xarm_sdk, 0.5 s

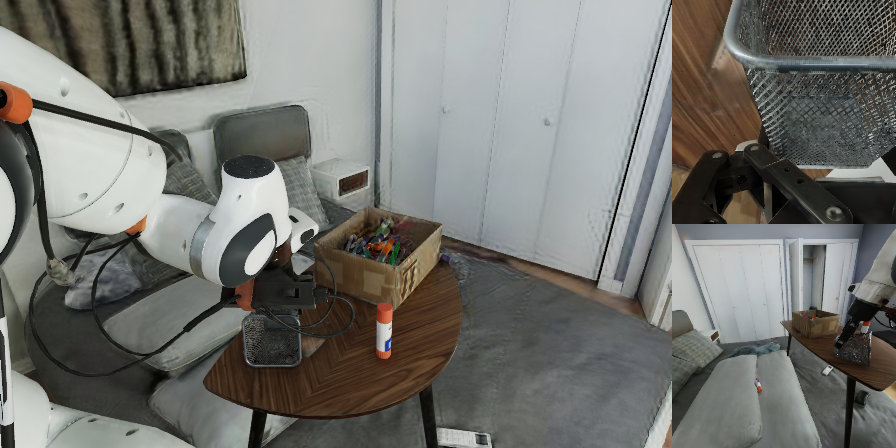R 414 124 51, 26 18 -95, -56 83 0, 77. Camera -64 -358 564, 73 52 -45, 57 -82 -3
arm.set_servo_cartesian([413.8, 123.8, 51.5, 179.8, 18.5, -146.4])
arm.set_gripper_position(738)

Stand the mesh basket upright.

arm.set_servo_cartesian([416.2, 120.9, 69.1, 183.9, -5.4, -141.1])
arm.set_gripper_position(347)
